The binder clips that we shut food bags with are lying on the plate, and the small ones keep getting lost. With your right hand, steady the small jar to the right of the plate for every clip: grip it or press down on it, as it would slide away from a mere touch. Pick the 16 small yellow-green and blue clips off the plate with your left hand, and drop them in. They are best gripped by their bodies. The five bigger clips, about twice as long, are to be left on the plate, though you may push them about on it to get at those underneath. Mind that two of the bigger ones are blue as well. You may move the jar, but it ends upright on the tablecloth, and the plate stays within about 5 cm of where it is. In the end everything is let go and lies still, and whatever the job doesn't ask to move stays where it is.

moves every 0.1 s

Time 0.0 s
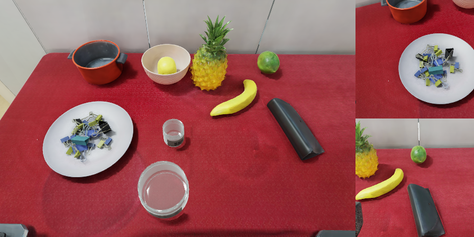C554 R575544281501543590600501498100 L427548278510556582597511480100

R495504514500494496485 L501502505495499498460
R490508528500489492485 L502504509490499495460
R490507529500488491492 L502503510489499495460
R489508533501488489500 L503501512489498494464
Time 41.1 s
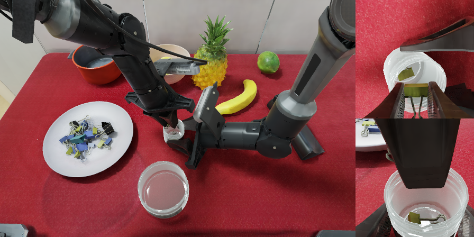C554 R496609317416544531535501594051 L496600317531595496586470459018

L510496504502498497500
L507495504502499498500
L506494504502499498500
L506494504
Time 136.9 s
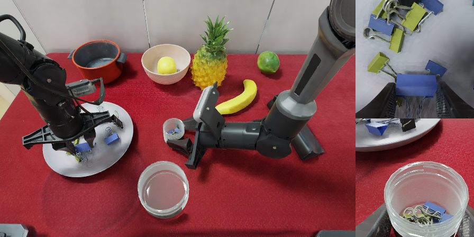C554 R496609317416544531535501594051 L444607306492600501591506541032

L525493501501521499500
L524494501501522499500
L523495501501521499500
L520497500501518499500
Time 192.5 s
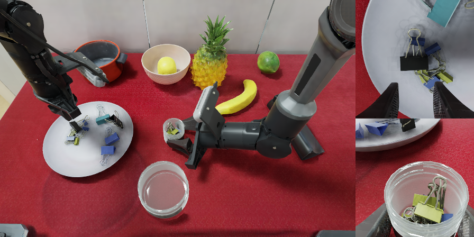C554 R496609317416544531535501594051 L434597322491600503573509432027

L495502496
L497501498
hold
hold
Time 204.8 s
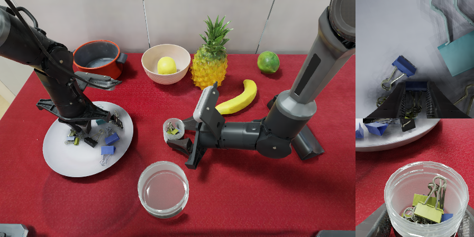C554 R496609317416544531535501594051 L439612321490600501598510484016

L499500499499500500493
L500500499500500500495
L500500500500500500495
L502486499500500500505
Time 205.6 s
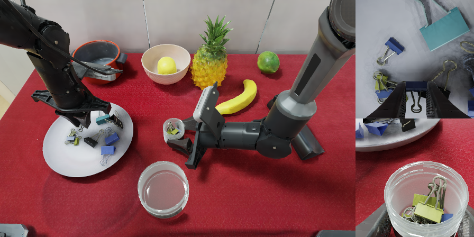C554 R496609317416544531535501594051 L444602320493600499598507483016

L546469502501509490500
L543477501501509490500
L544481502501509489500
L546484502502509489500
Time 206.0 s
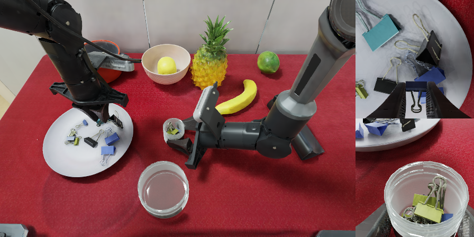C554 R496609317416544531535501594051 L457596319503600498597496475016

L546486502502509489500
L547489501502509489500
L548492502502509489500
L546494502503509489500
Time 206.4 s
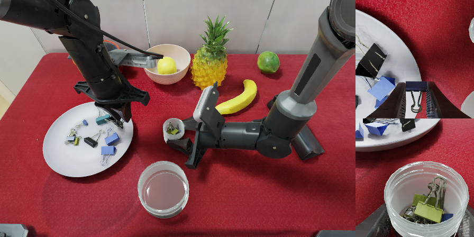C554 R496609317416544531535501594051 L470595318513599497594487468016

L547496502503509489500
L548497504504508489500
L546498505504508489500
L534497505504506491500
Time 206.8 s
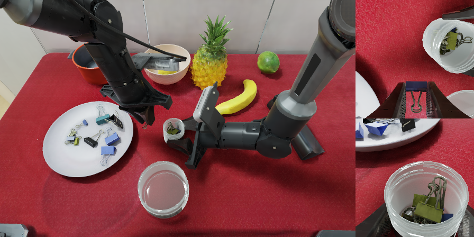C554 R496609317416544531535501594051 L483596316522597495589478460016

L528498506504505493500
L525498506504504494500
L525499506505504494500
L523498506504503494500
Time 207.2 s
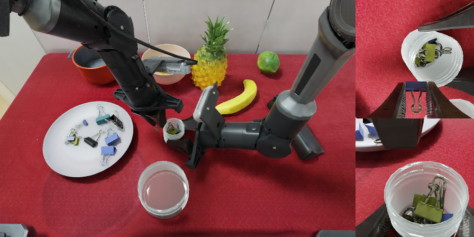C554 R496609317416544531535501594051 L490598316528596495586473456016

L520497506504503495500
L518496507504502495500
L517496506504502496500
L516496506504502496500
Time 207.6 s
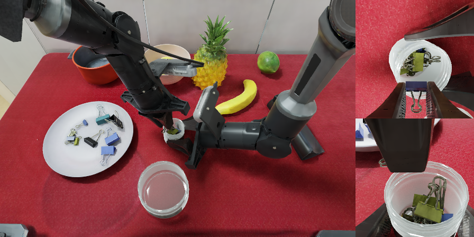C554 R496609317416544531535501594051 L493599316530595495584471455016

L516496506504503496500
L515495507504502496500
L512494507503502496500
L510493507503501497500
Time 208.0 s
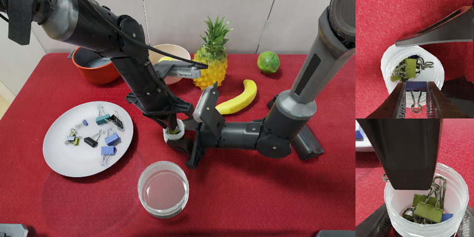C554 R496609317416544531535501594051 L496600316532595495583470453016

L508493507503501498500
L507493507503501498500
L507493506503501498500
L506493506503501498500
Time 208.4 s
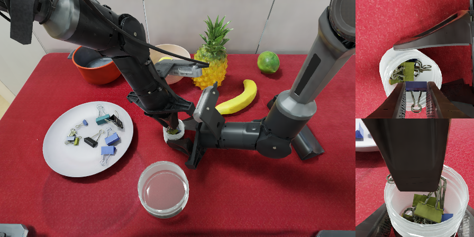C554 R496609317416544531535501594051 L497600316532595495583469453016

L505494505503501498500
L503495503
L502496502
L502497501
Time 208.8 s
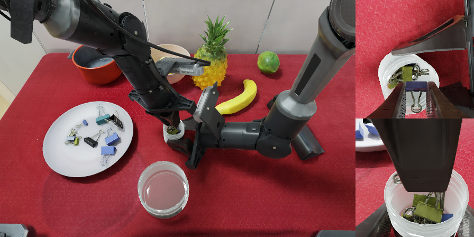C554 R496609317416544531535501594051 L498599317533594497582470452016

L501497501
L501498501
hold
hold
hold
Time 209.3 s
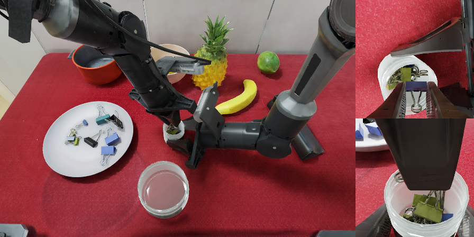C554 R496609317416544531535501594051 L498599317534594497582469451016

L500500500500500500515
L500500500500500500515
L500500500500500500509
hold
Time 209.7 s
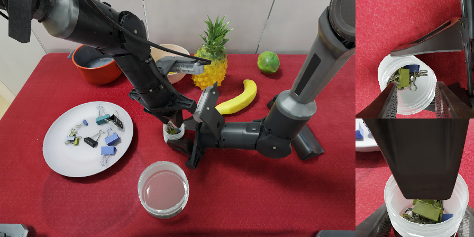C554 R496609317416544531535501594051 L498599317534594497582469451030

hold
hold
L485496502501501502500
L471492504502503505500
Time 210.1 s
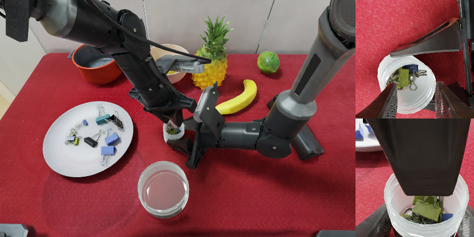C554 R496609317416544531535501594051 L497597318534594499581470451030

L463492503502504506500
L454497502502506509500
L450500499501507511500
L452501499501507511500
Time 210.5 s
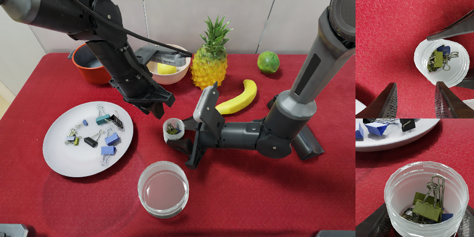C554 R496609317416544531535501594051 L485594321528596502580478445030

L451502499501507512500
L450504500501508512500
L452505499501508512500
L451505499501508512500
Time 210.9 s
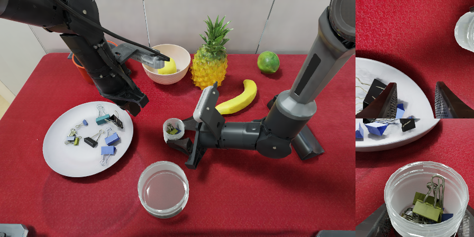C554 R496609317416544531535501594051 L473593322519598504578487439030

L450506499501508512500
L451506499500507511500
L451508499500507512500
L452508498500507512500
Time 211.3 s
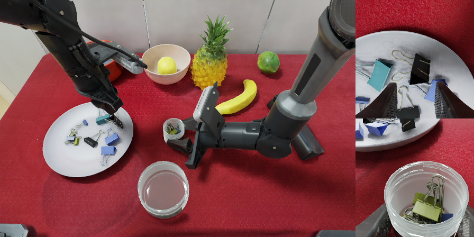C554 R496609317416544531535501594051 L460594324510599507574497432030

L455509497500507511500
L466507496499505508500
L472508497499504507500
L475508498499503506500
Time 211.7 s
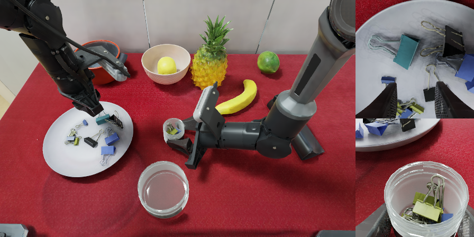C554 R496609317416544531535501594051 L449595325502600507569504428030

L476508498499503506500
L478508498499503506500
L481508497499503505500
L483508496499502504500
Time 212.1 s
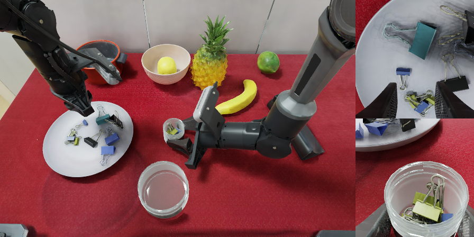C554 R496609317416544531535501594051 L443596326498600508566508426030

L484508496499502504500
L485508496498502504500
L485507496498502504500
L486507496498501504500
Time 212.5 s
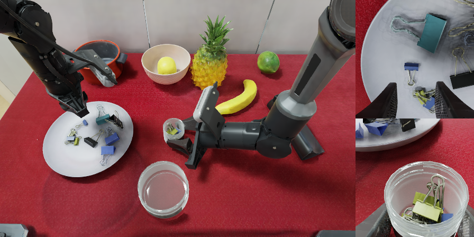C554 R496609317416544531535501594051 L440597326496599509565510424030

L489507495498500503500
L492507495498500502500
L493507494498500502500
L494506494498500502500
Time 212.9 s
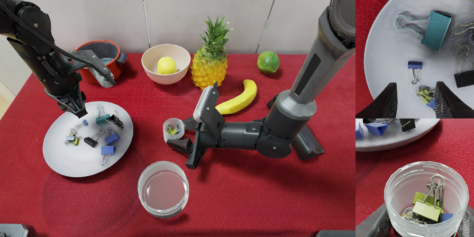C554 R496609317416544531535501594051 L439597326495599510564511424030

L494506494497500502500
L494506494497500502500
L495505494498500502500
L496504495
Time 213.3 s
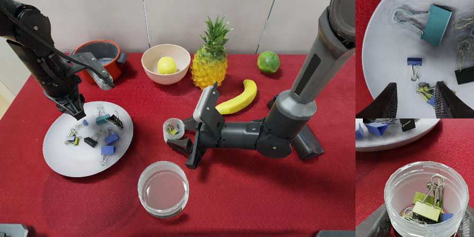C554 R496609317416544531535501594051 L438598325494599509564511424030

L498503497
hold
hold
hold
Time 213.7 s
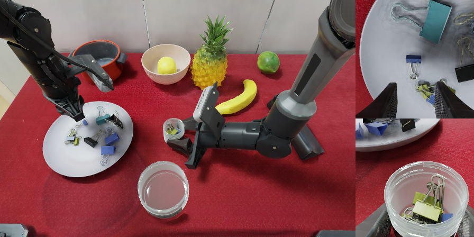C554 R496609317416544531535501594051 L438598325493599508563511423030

hold
L499507501
L498513503
L498518504
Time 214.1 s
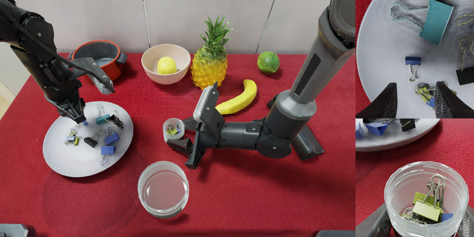C554 R496609317416544531535501594051 L438601325493599507564510423030

L498520504
L499519504
L499516504
L499513504
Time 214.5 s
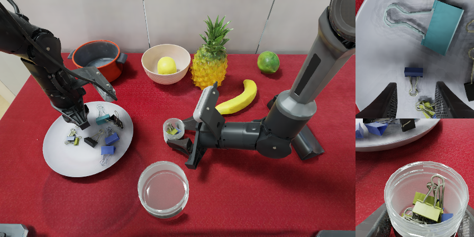C554 R496609317416544531535501594051 L437607325493599507563510423030

L499508503
L499506503
L499506503
L500508503
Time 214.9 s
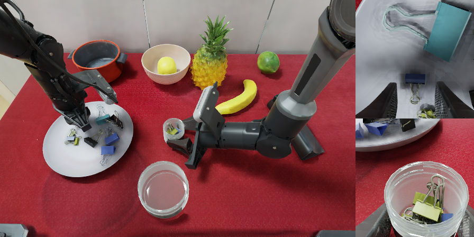C554 R496609317416544531535501594051 L437610326493599507563510423030

L500509502
L499508502
L500505502
L500502502
